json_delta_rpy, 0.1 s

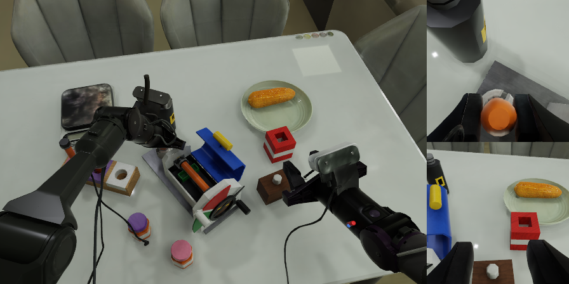R 330 -215 182, 88 21 -42, 23 -97 0, 41. L 513 48 79, 44 -28 -85, -54 -84 0, 22. Camera 13 7 743, 57 -9 -82, -16 -99 0

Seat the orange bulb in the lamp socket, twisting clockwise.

{"right": {"grip": 0.43}, "left": {"position": {"x": -0.1, "y": -0.7, "z": 0.2}, "rotation": {"roll": 0.0, "pitch": -0.1, "yaw": -3.4}, "grip": 0.00}}
